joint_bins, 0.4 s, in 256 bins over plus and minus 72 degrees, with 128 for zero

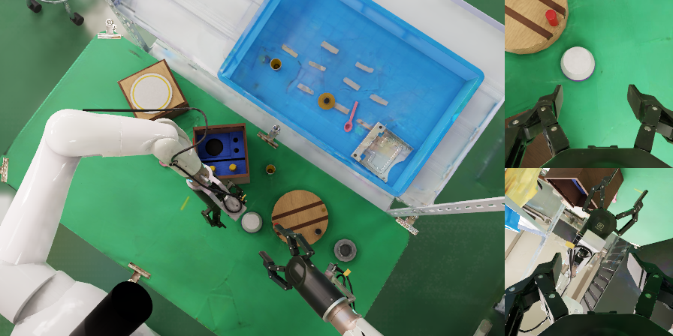R joints 103 -23 -78 55 -31 -90 141, 373 -160 303, 17 87 -47, -86 -10 -50, 80. L joints -117 73 110 -70 58 54 -34, 373 -37 98, -8 -46 -88, -100 6 6, 78. Camera 329 -141 1539, 13 10 -99, 60 -80 0

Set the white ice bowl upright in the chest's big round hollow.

122 130 129 123 137 124 125 241 132 130 130 127 133 117 123 213
